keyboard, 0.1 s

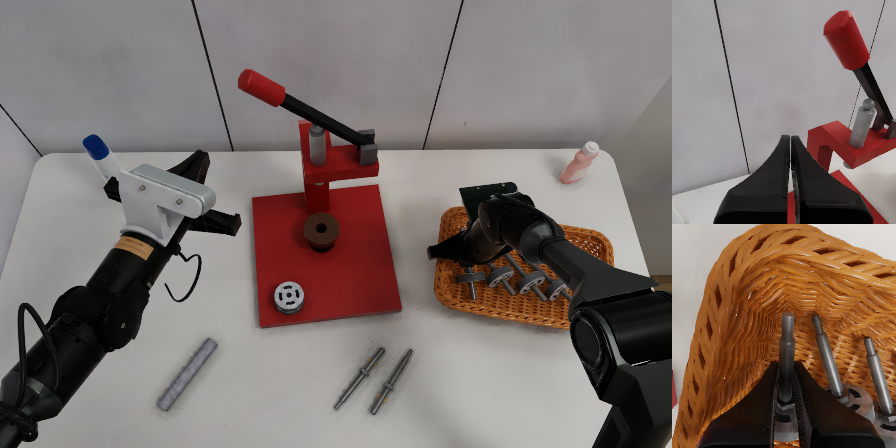R 234 866 395, -2 99 17, 99 -1 15, 10. L -165 550 378, 31 12 94, 95 0 -32, 0. Camera 927, 0 88 47, 100 0 0

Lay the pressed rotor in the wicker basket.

R> x10
